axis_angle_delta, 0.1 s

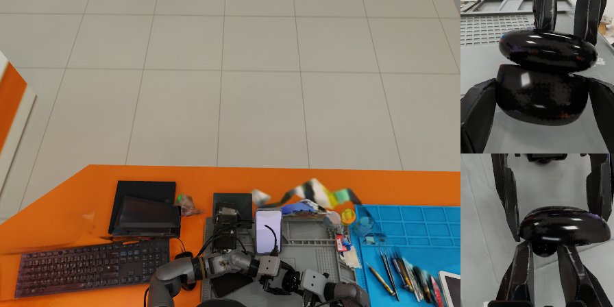R 157 -188 45, 18 65 -74, 94 -33 -6, 17. L 175 -167 29, -25 -92 -31, -97 23 9, 61. Camera 30 -11 1066, 47 2 -88, 3 -100 -1

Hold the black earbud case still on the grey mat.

right position: 0.1 0.4 -0.3; rotation: -0.48 -0.01 0.88 0.7; gripper: 0.1
left position: 0.0 0.0 0.0; rotation: -0.71 -0.31 -0.63 0.1; gripper: 5.0
